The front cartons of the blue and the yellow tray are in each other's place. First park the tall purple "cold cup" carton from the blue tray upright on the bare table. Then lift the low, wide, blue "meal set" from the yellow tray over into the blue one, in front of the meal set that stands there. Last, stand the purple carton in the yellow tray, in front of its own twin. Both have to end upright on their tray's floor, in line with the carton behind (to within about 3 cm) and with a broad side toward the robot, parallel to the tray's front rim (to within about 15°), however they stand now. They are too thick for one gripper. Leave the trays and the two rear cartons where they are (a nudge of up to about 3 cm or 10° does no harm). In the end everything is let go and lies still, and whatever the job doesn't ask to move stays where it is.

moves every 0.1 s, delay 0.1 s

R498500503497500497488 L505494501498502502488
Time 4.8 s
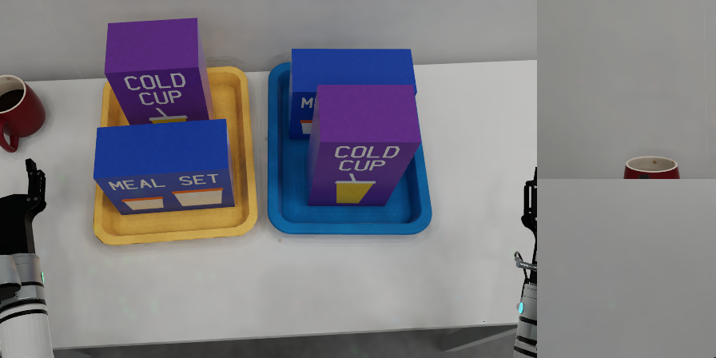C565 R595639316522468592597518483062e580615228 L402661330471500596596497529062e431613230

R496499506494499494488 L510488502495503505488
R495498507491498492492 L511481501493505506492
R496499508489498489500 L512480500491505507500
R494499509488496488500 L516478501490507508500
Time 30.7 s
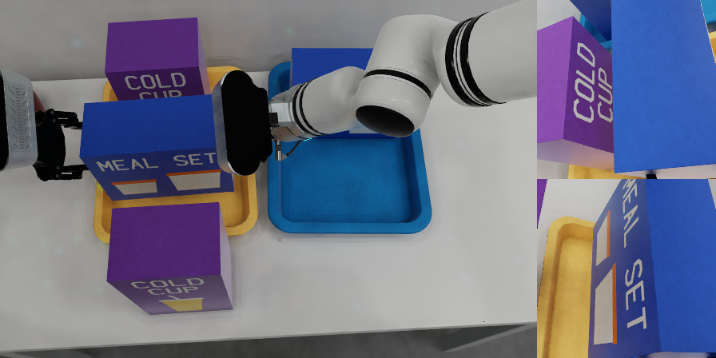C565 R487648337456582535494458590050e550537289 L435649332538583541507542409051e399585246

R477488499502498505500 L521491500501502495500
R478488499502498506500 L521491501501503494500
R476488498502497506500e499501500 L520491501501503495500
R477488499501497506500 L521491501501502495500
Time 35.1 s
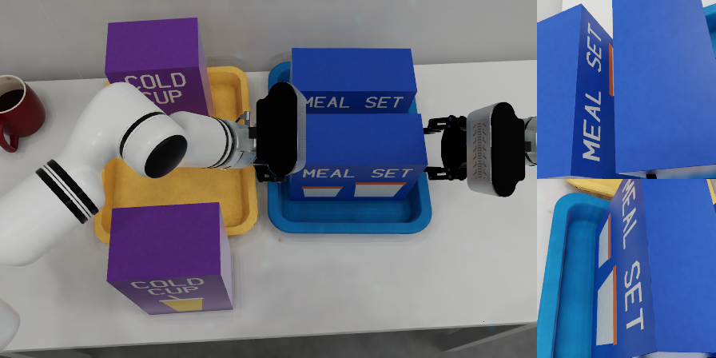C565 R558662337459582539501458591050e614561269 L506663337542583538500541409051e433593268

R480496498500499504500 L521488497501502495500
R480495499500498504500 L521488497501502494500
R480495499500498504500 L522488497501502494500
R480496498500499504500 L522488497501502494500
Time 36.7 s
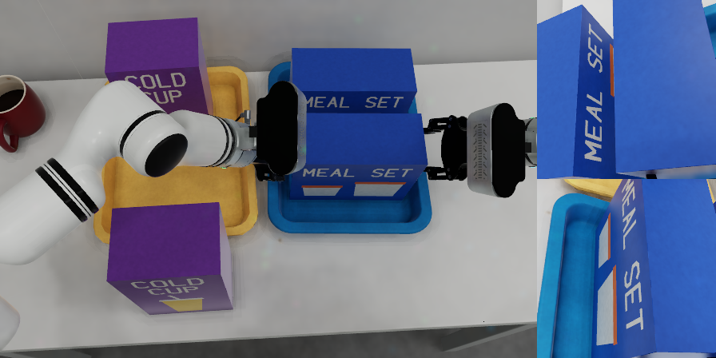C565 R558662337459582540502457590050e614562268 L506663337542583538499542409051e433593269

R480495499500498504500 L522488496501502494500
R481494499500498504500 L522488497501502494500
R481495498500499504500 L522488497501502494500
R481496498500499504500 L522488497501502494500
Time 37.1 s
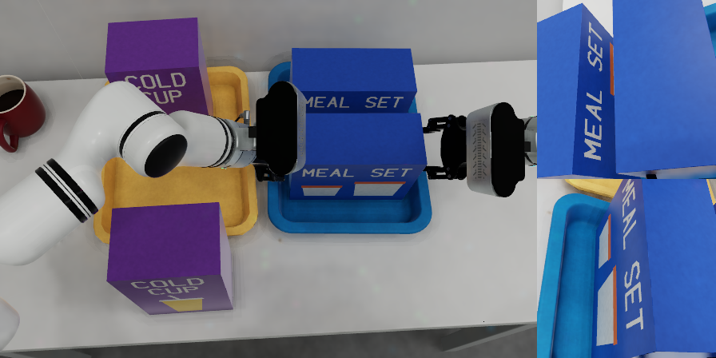C565 R558662337459582539501457590050e614561268 L505663337542583538500542409051e433593268

R481495499500498504500 L522488497501502494500
R481495499500498504500 L522488497501502494500
R481496498499499504500 L522488496501502494500
R481496498499499504500 L522488496501502494500
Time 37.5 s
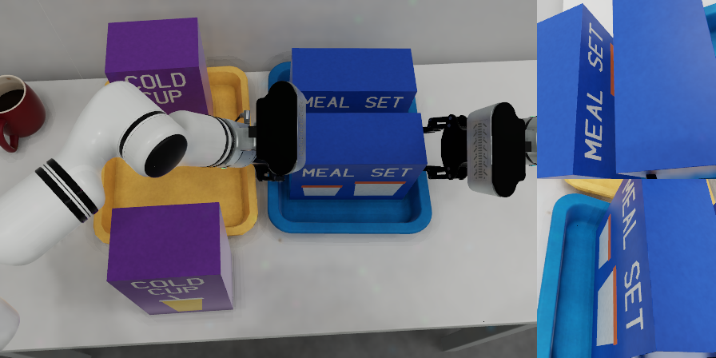C565 R558662337458582539501457590050e614562268 L505663337542583538500542409051e433593268

R481496498500499504500 L522488496501502494500
R481496499500499504500 L522488497501502495500
R481496498500499503500 L522488497501502495500
R481496498499498503500 L522488496501503494500
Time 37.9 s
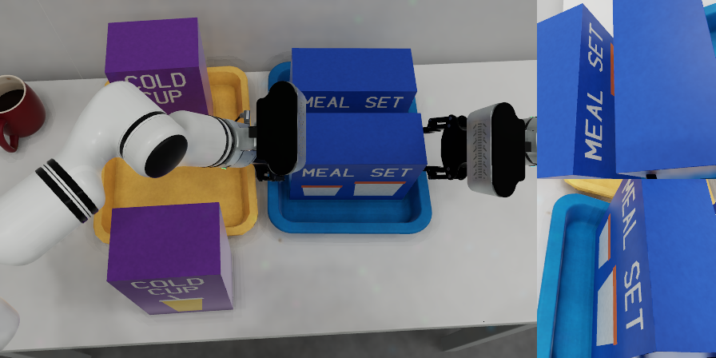C565 R558662337459582540502457590050e614561268 L506663337541583538500542409051e433593268

R480494499500498504500 L522489496501502494500
R480494499500498504500 L522488497501502494500
R480495499500498504500 L521488497501502494500
R480496498500498504500 L522488496501502494500
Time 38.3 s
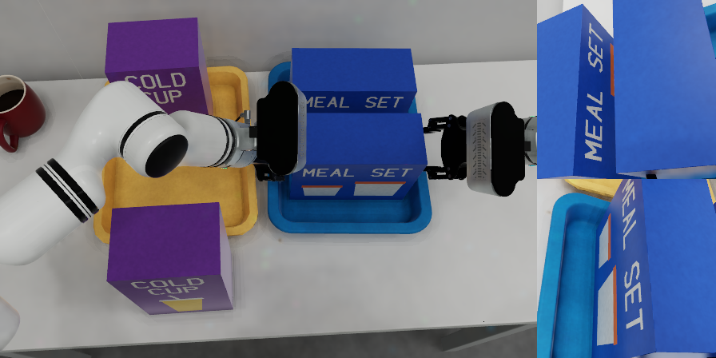C565 R558662337459582539501458591050e614561269 L506663337541583538500542409051e433593268

R480496498500499504500 L522488496501502494500
R481496498500499504500 L522488496501502494500
R480495498500498504500 L522488496501502494500
R480495499500498504500 L522488497501502494500
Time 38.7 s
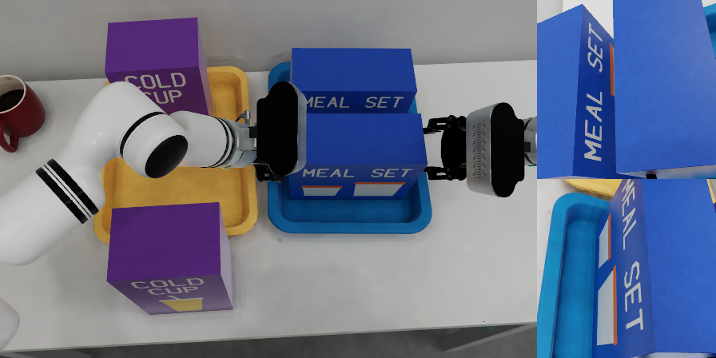C565 R558662337459582539502457590050e614561269 L506663337541583538500542409051e433593268

R485501498500499503500 L517495497501502496500
R490506498499500502500 L511501498500501497500
R497506498499500501500 L504503499500501498500
R503505498499500500500 L497503499500500500500
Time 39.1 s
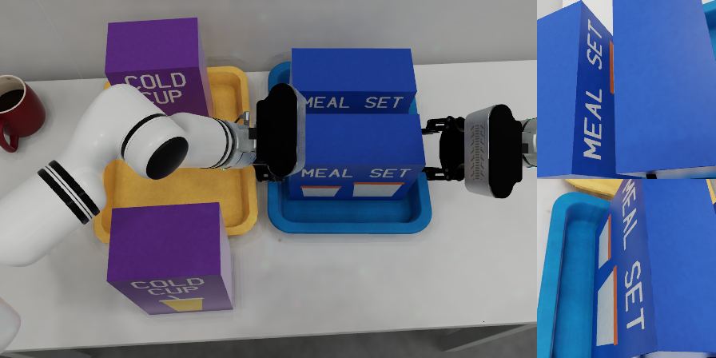C565 R558663338459582540502457590050e614562268 L505664337541583538500542409051e433593268

R511497492 L486497500499500499500
R519490487498499499500 L475489503
R517478481497499499500 L467479506500500498500
R509470477496499499500 L467473504501501497500
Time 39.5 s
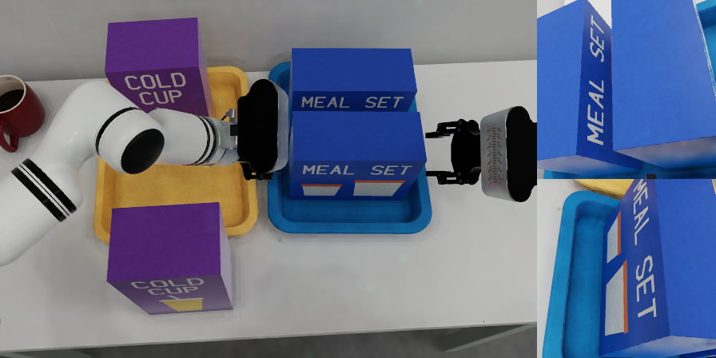C565 R561660334458583537500459591050e616560266 L500661337544582537499542409051e428592267

R495468477496499499500 L466469501501501497500
R486469479497499498500 L465468497501501497500e463483491
R476474484498498499500 L469469493502501497500e464484489
R473480490498497499500 L470472491
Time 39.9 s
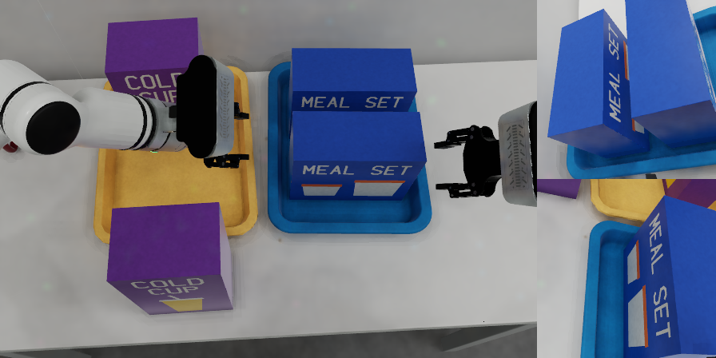C565 R558649324458585531500465594050e618547264 L488649336549579537499543410051e416587264

R470484491498497499500 L472474489501501498500
R482490494 L482485494
R480492496 L482487491501499499500
R474493494498500499500 L481481485501500498500
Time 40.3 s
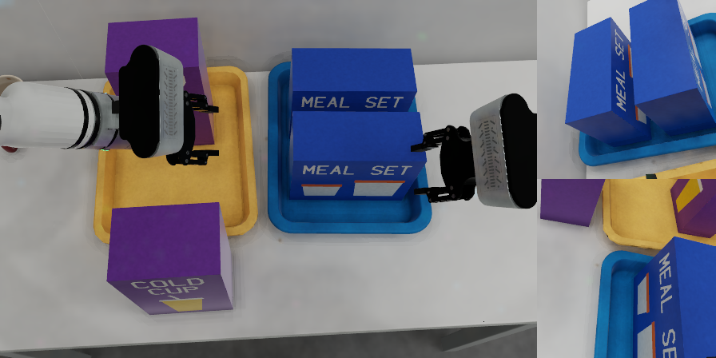C565 R549644320459587528498468595050e613539267 L480640332551577539500545411051e406583258

R462488493499497499500 L474477483502501498500
R476493495 L481487489
R476495494500496500500e491500509 L482489487501500499500
R471495492498499500500e488501513 L479485482501500498500
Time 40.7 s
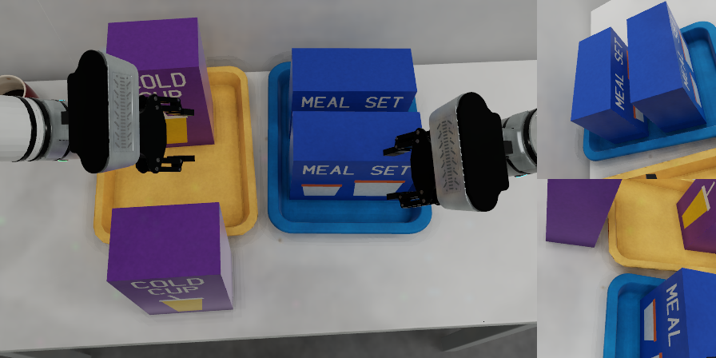C565 R538640317459588526496470595050e607535273 L473633327553575540500547412051e399580251

R462493489 L473483479501500498500
R476496493500497499500 L482491485
R478496492499497499500 L482493484501500498500
R473495489 L478490479502501497500
